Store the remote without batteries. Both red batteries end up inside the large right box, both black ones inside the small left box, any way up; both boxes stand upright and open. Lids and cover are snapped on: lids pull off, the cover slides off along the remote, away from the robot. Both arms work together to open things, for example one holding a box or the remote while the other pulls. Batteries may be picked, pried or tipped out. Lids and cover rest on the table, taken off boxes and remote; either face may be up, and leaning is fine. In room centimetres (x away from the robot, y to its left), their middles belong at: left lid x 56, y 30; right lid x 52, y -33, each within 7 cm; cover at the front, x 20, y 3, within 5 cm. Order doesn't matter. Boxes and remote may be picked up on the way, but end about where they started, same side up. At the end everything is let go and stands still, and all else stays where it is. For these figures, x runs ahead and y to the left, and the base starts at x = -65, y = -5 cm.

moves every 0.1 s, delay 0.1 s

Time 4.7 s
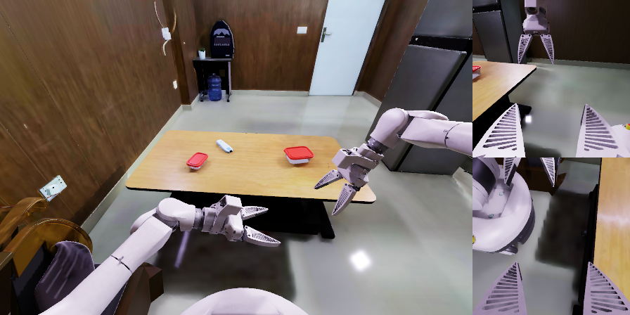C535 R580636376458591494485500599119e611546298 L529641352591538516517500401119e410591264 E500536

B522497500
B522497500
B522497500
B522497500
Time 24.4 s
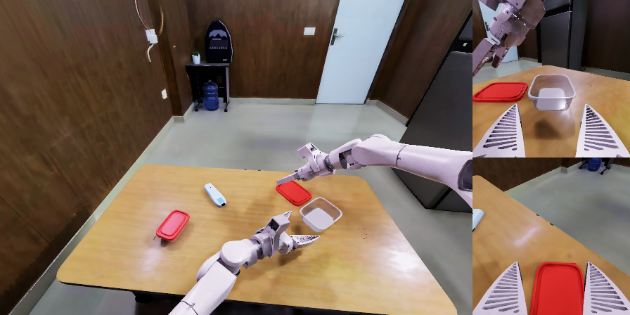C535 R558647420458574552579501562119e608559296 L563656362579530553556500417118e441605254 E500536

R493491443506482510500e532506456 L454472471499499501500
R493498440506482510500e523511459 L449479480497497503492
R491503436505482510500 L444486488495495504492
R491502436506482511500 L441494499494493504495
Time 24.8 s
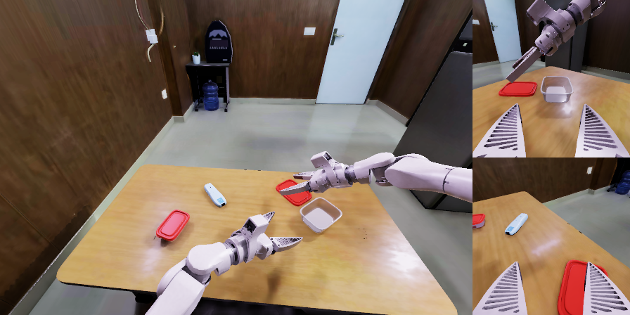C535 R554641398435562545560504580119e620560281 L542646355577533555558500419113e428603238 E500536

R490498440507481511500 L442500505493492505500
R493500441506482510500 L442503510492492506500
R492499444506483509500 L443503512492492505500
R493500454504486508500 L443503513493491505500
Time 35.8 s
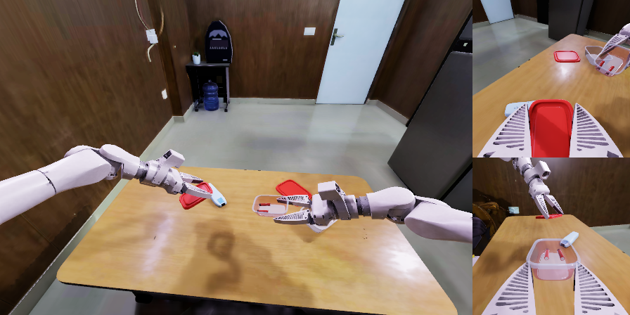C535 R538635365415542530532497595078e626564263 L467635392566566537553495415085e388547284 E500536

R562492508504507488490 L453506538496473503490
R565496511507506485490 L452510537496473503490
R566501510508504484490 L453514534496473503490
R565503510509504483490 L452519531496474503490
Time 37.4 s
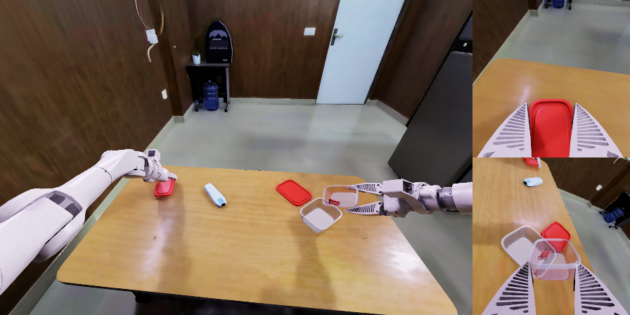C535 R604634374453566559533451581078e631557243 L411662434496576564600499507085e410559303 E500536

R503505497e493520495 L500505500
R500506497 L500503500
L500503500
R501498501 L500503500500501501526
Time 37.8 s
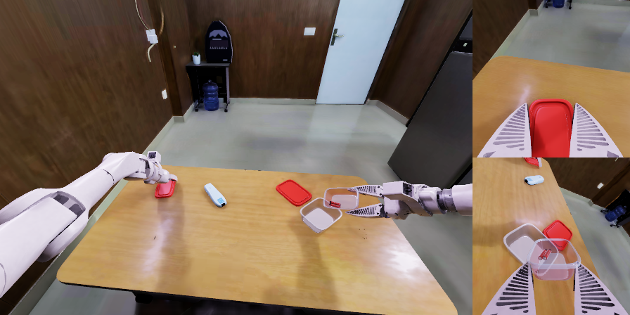C535 R604636373453567558533452582078e630561242 L411664434496576564600499507085e411559304 E500536

R502497502e494514498 L499502500500501501526
Re495513498 L499501500500500500524
L499500500500500500505
hold
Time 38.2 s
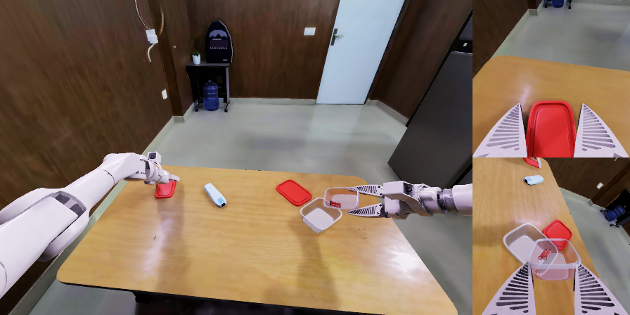C535 R605635373453567558533452581078e629563242 L411665434496576564600500507108e411559304 E500536

hold
hold
hold
hold
hold
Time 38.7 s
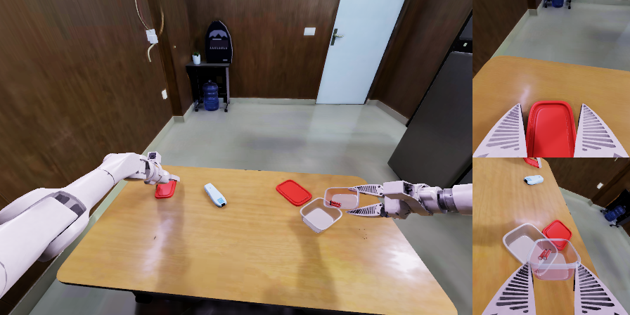C535 R605635373454567558533452581078e628564242 L411665434496576564600500507109e411559304 E500536

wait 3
R498503501503496496490 L500491499
R497507503506492493490 L500483497
R493509507511485488490e489521510 L501469485500504500460
R493508511516479483490e486525516 L500458476500507500460
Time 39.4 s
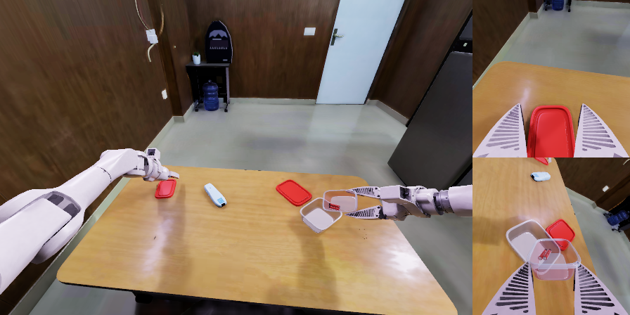C535 R604639373455568557521446581078e628565243 L412658434497575566600499506100e407558301 E500536

R487503511517477483490 L496466457501516500478
R486497511518477484490 L495479441501524500500
R487495508517479485490 L490488431501527501500
R487495504515481486490 L488487432502528501500
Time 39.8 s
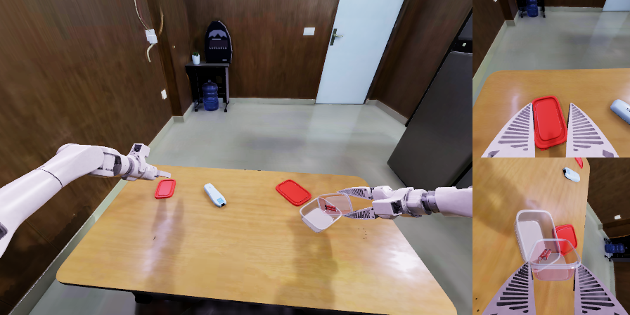C535 R601642377454567558480428567078e624571249 L413644418516573566598497480067e390553284 E500536

R488496500514483487490 L488489432503529501500
R487497497513483489490e497505500 L489488433503529500500e485470462
R488499494512484490490e497505497 L490488434503528500500e492478471
R486500493511486491490 L492498431501527500500
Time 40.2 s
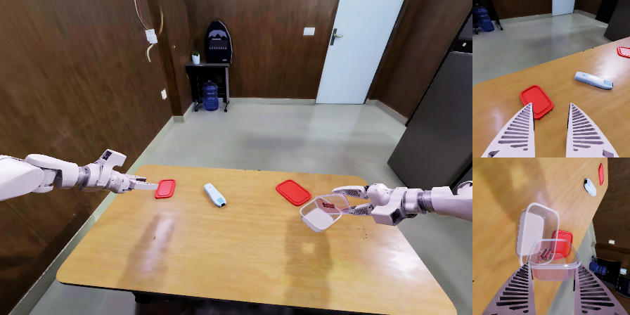C535 R598640378454565560451424543078e624571250 L411634394544568559581499441067e380539267 E500536

R487499492511487491490 L493500442500522501500
R489501490511487490490 L493494457502518500500
R491501491510488490490 L496496472501512500500e499506493
R491501491510488491490e500501489 L497499482501507500500e499510493
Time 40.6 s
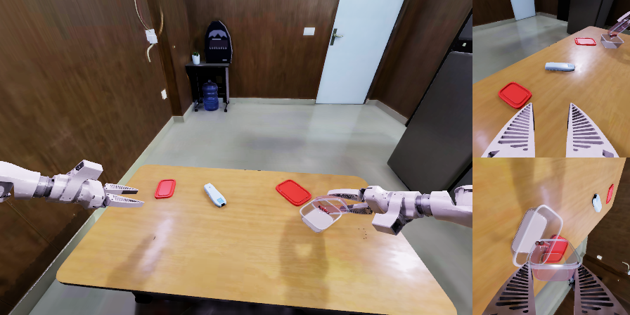C535 R594639376452562562434428520078e624571247 L409631375560567545559501420067e379535263 E500536

R492500492508490493490e499503491 L501507486499503499500
R491502492506492495490 L501507492
R495502495503496497490 L500502499
R498502496 Le500505498
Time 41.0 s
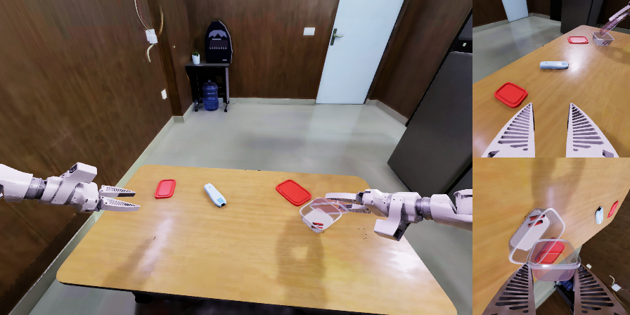C535 R592638375450560563425434503078e625571244 L408632371562567542556501417067e379537261 E500536

R499502497
R499502498 L501503497
R500502498 L500502498
R500502498
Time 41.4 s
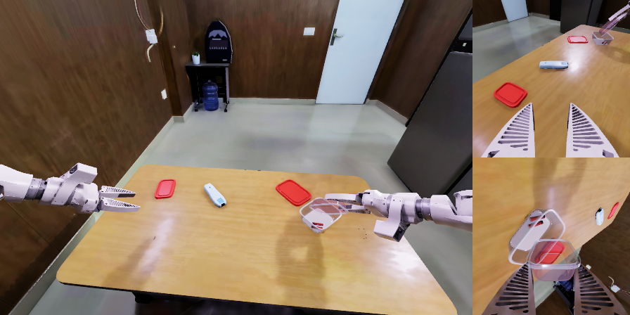C535 R591638374450560563424435502078e625571243 L408632370562567542555501417067e379538261 E500536

hold
hold
hold
hold
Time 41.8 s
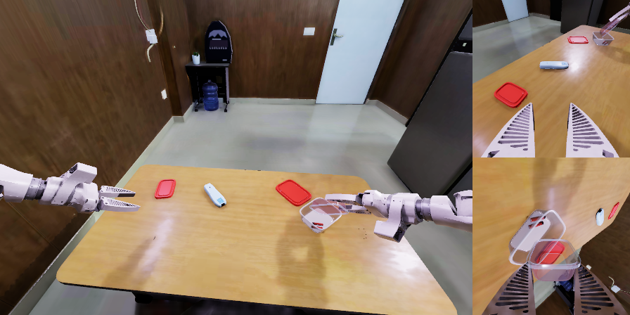C535 R592639374450560563424435503078e625571243 L408632371562566542556501417067e379538261 E500536

hold
R501492501498501502490
R502483502497503503490
R492473502492507507490
R479468500488509512490
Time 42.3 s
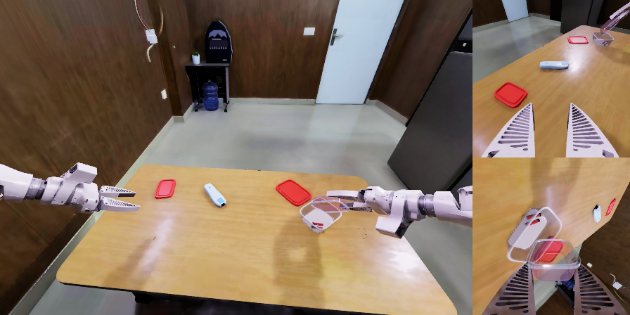C535 R592634375450560562428431509078e625570244 L408632371562566542556501417067e379538261 E500536

R457481497486509516490e492513505
R443496496486510518490e487521500
R434502496486510520490
R436501498486511519490
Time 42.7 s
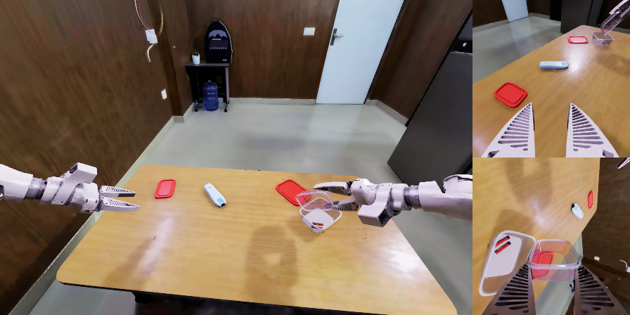C535 R574630373444560557449421533078e622575245 L408632371562566542556501417067e379538261 E500536

R436501498486511519490
R436500498487511520490
R436501497487510519490
R436502497486510519490
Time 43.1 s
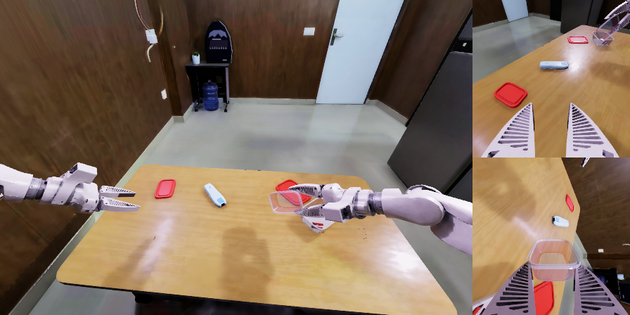C535 R548632371437555555478420556078e614584243 L408632371562566542556501417067e379538261 E500536

R436503498486509518490
R436504497487509517490
R436504497488508516490
R435506496487508516490
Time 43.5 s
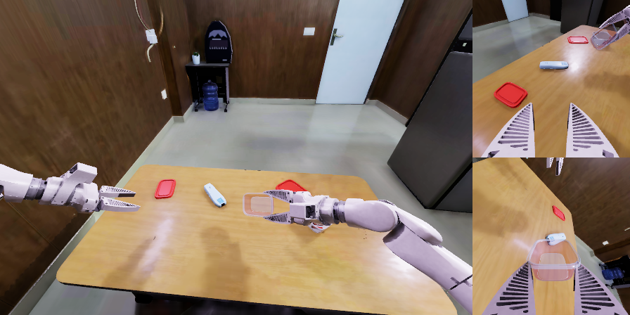C535 R523636369431550553505431572078e602595242 L408632371562566542556501417067e379538261 E500536

R437507497487507516490
R437507497487507516490
R439509498487507515490
R438509498487507515490
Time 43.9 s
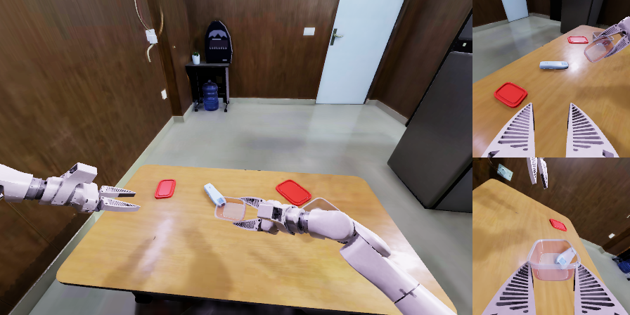C535 R497642367426545551526449582078e586602241 L408632371562566542556501417067e379538261 E500536

R438509498487507515490
R438510497487507515490
R437510497487507515490
R437511496487507515490
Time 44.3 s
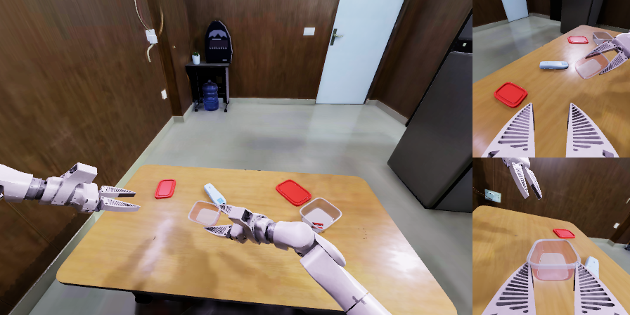C535 R473648365423539551543472586078e568606241 L408632371562566542556501417067e379538261 E500536

R442509497488507514490
R446508497489506512490
R458506499493504509490
R468506502496502507490
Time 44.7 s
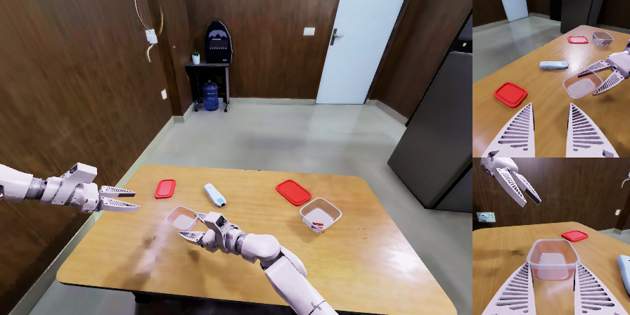C535 R451654363421534552553495584078e551605242 L408632371562566542556501417067e379538261 E500536

R478509506498501504490
R483510508
R488510509
R489509508
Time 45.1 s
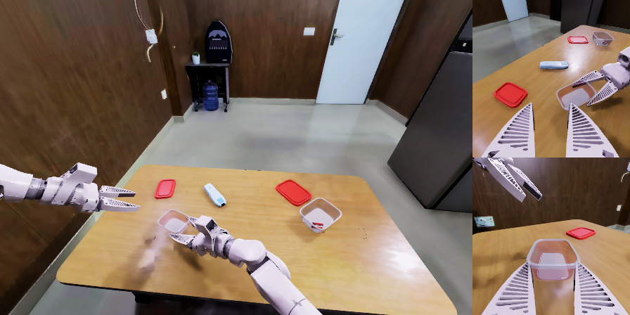C535 R443661364421533552555501584078e545604246 L408632371562566542556501417067e379538261 E500536

R493505507
R496501505
R498500503501500501533
R499499502500500501533
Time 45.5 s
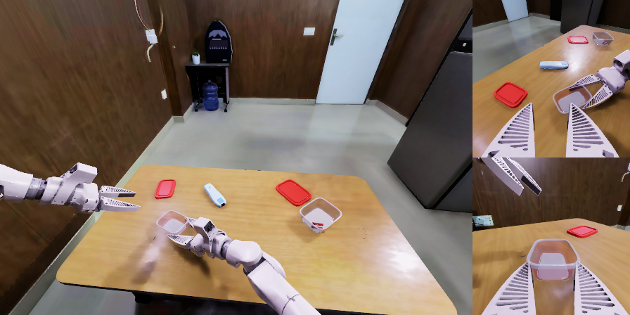C535 R441664365421532552555500584079e543603250 L408632371562566542556501417067e379538261 E500536

R499497502500500501530
R499495503501500501506
R499495503
R499495503
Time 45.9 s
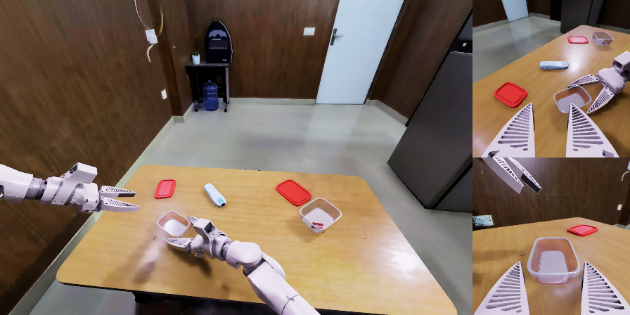C535 R441664365420532552555501584109e543603250 L408632371562566542556501417067e379538261 E500536

R499496502
R499497501
hold
hold
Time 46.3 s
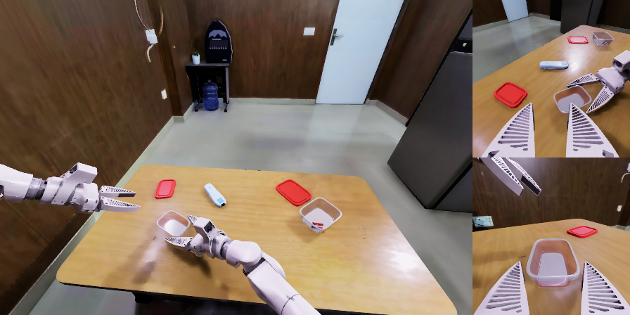C535 R441664365420531552555501584109e543603249 L408632371562566542556501417067e379538261 E500536

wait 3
R507499496
R514497491
R530494479
R541491471
R539476477498502498473
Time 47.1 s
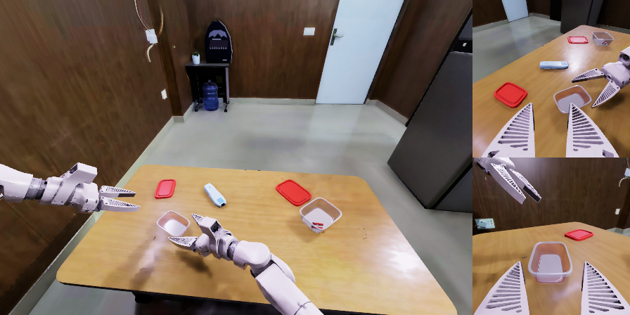C535 R448658362420529552555500584109e547604244 L408632371562566542556501417067e379538261 E500536

R532463487497503497473
R529475515496507496488
R531498539494511493500
R530506553493514492500
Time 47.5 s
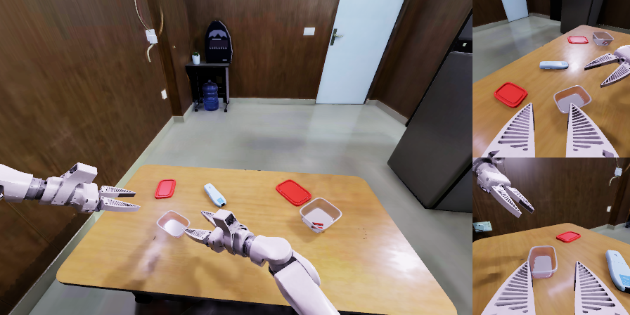C535 R462648363425535556561502580081e553605235 L408632371562566542556501417067e379538261 E500536

R529503558494514493500
R528504557494514493500
R528506557494514492500
R523504548495511494500
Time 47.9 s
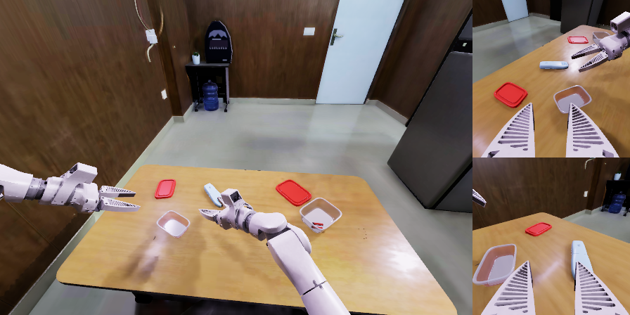C535 R474650385441547566575502566081e546604246 L408632371562566542556501417067e379538261 E500536

R520503540496509495500
R515503527497507496500
R510502518498505497500
R506503509499502497500e502499509
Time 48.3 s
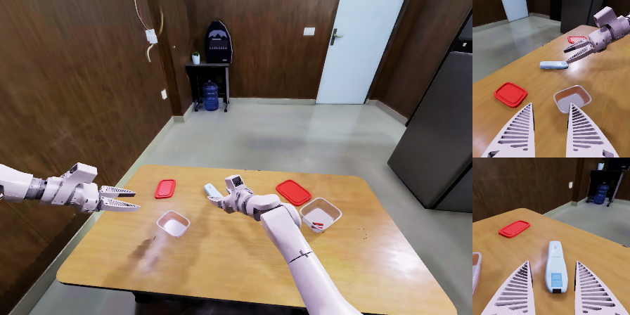C535 R480651398451553569582502557081e541601257 L408632371562566542556501417067e379538261 E500536

R505503503e504500504
R503504499
R503504499
R502504499
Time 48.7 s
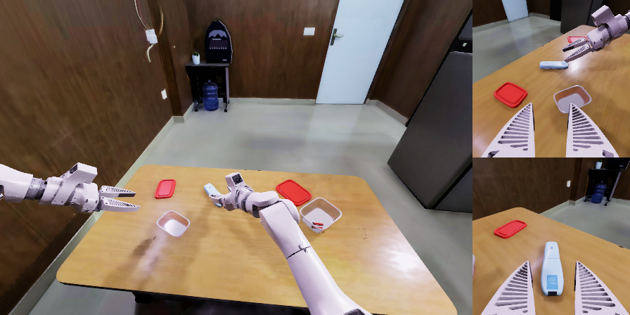C535 R481650400452554570583500556081e541600259 L408632371562566542556501417067e379538261 E500536

R502503499
R503503499
R502502500
hold
hold
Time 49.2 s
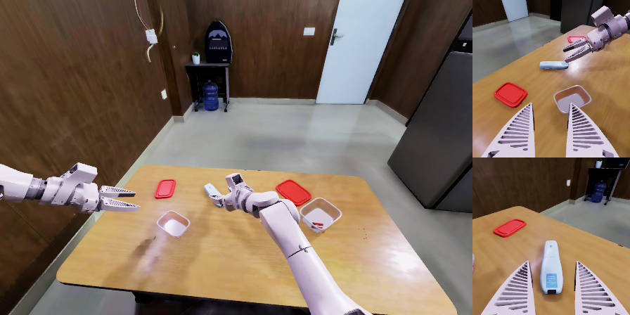C535 R481651400453554569583500556081e541600260 L408632371562566542556501417067e379538261 E500536

hold
R497505504
R493509508500499500500
R487511514501498501500
R485513517501497501500
R487512513
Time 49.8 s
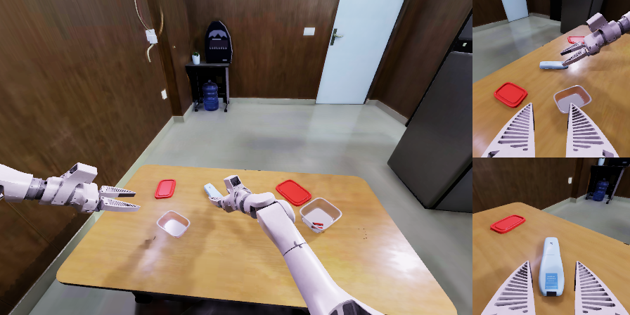C535 R479657403452556568582499558081e540599263 L408632371562566542556501417067e379538261 E500536

R491510510
R494508506
R496507505e505499508
R497503504e506500506
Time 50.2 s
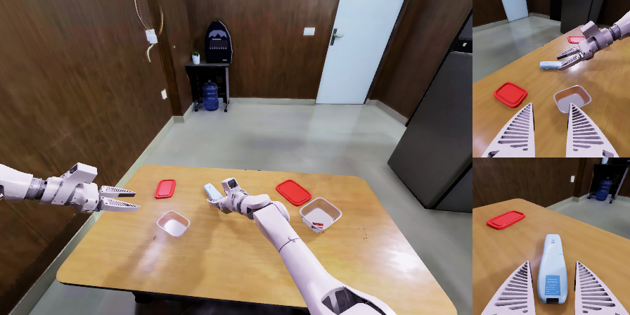C535 R476663406451555568581500559081e540597267 L408632371562566542556501417067e379538261 E500536

R501501504
R499499502
R497499501
R497498501500500501460
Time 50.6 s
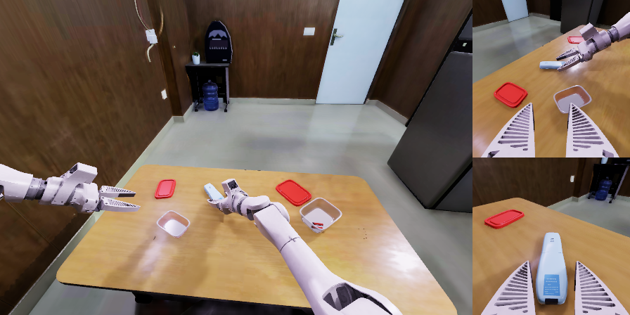C535 R477665406452555568581499558081e541597269 L408632371562566542556501417067e379538261 E500536

R497497501500500501460
R498497501500500501460
R498497500500500501460
R497497500500500501460
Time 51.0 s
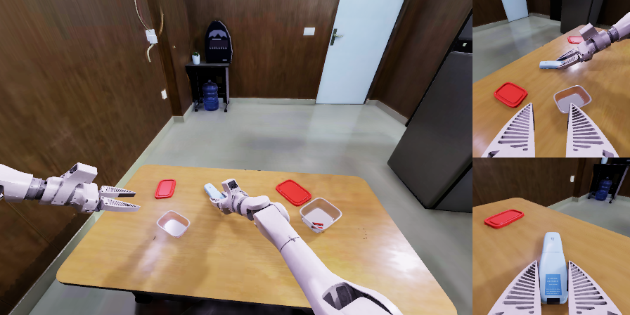C535 R477665407452555568581499558053e541597269 L408632371562566542556501417067e379538261 E500536

R498498500500500501460
R499498501
R499498501
hold
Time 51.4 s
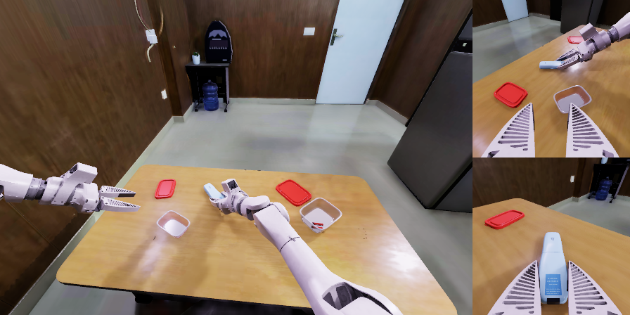C535 R476664407451555568581500558053e541597269 L408632371562566542556501417067e379538261 E500536

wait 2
R501492497 L508501499500502500500
R503485494 L516502499499503500500
R512477482500497500490 L534503498499508501500
R519471472499494499490 L548503498500511501500e502518502
R533484463499488499490 L558501499501513500500e503523505
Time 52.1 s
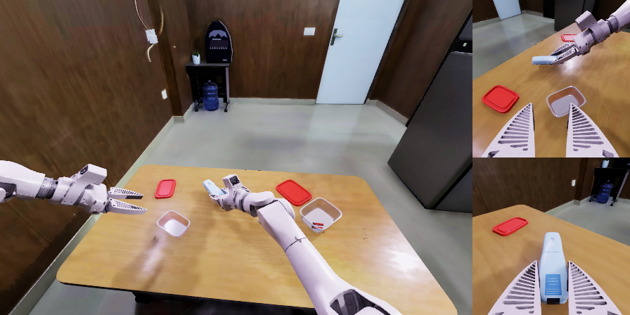C535 R478655403448554567579501561053e545600265 L417634369564568536549500413067e380540262 E500536

R543499457500482499490 L563505496500513499500
R552510456500480498490 L564503498500514500500
R550509457501479498490 L563499500501514500500
R550509458500478498490 L563497502502514500500
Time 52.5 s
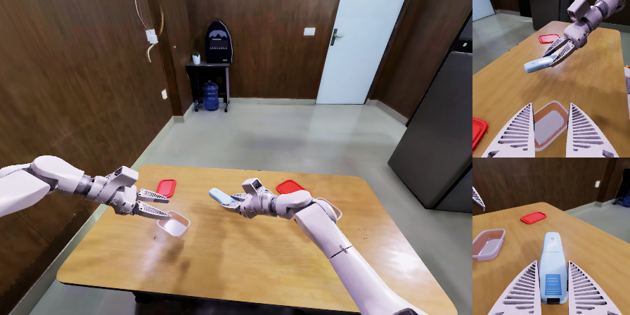C535 R492652386433554551562501579053e565604260 L441637366569569522531499405067e382548266 E500536

R549509457500478498490 L562499501501514500500
R549510460500480498490 L563499501501514500500
R547508462501480499490 L564498502501514500500
R541506469501483499490 L564498502501514500500e519506537
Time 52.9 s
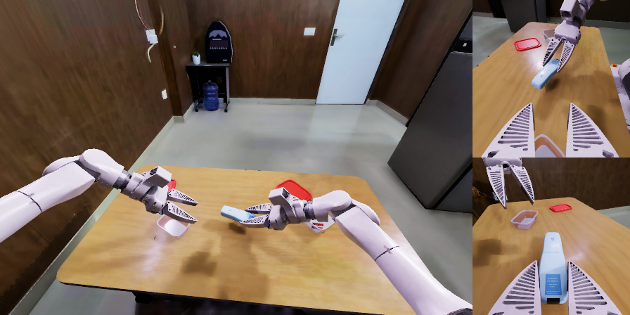C535 R509655368421554528534501594053e585601260 L466640363571570508512499401067e387555276 E500536

R535505476501487499490e529486509 L564497502501514500500e522502540
R523503484500491499490e524487508 L559494507503513500500
R519503491500494498490 L559497505502513500500
R510500497 L551506501501510500500
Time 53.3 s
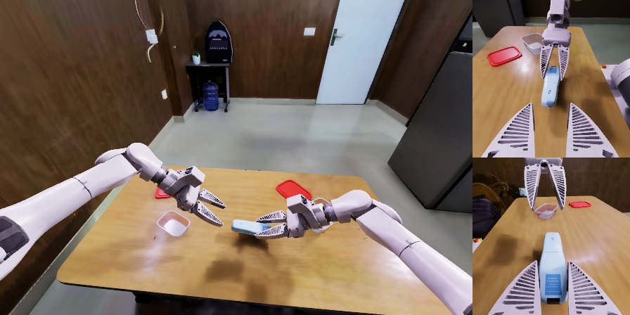C535 R520656358417554515518501598053e594596262 L490642361570571494492499400067e396559290 E500536

R504500499 L541511501501506499500e522499525
Re512493501 L525512500501503499500e512494516
Re514492501 L512505506
R506500504 L506501505
